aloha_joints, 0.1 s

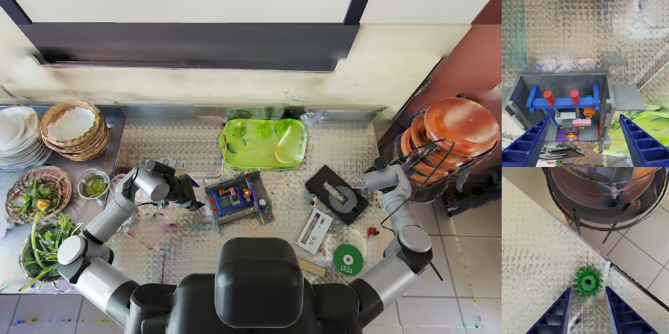R joints -56 -70 58 -59 -63 55 -28, 486 -565 37, 34 -39 -85, -75 -66 0, 39. L joints -43 65 -32 -103 86 73 -58, 404 178 100, 13 -38 -92, 94 34 0, 77. Camera 44 -2 1171, 41 -2 -91, 0 -100 2
[-0.758, 1.141, -0.561, -1.800, 1.504, 1.267, -1.014, 0.75, -0.972, -1.213, 1.010, -1.037, -1.103, 0.966, -0.480, 0.38]

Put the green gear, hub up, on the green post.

[-0.758, 1.141, -0.561, -1.800, 1.504, 1.267, -1.014, 0.76, -0.974, -1.191, 1.011, -0.994, -1.106, 0.952, -0.504, 0.38]
